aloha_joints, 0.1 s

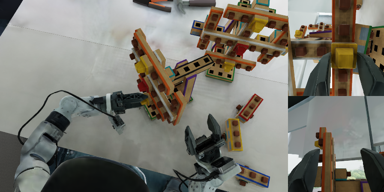R joints 2 -10 3 -5 51 -41 55, 239 -127 220, 50 45 74, 67 -74 0, 55. L joints -38 39 -29 28 60 -56 23, 315 21 94, 35 -94 2, 0 -3 -100, 31. Camera 90 -33 687, 37 9 -92, 24 -97 0
[-0.672, 0.676, -0.502, 0.493, 1.053, -0.971, 0.399, 0.37, 0.030, -0.182, 0.054, -0.096, 0.896, -0.723, 0.961, 0.67]

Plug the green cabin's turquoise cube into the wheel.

[-0.682, 0.686, -0.501, 0.505, 1.056, -0.976, 0.397, 0.00, 0.030, -0.182, 0.054, -0.096, 0.896, -0.723, 0.961, 0.68]
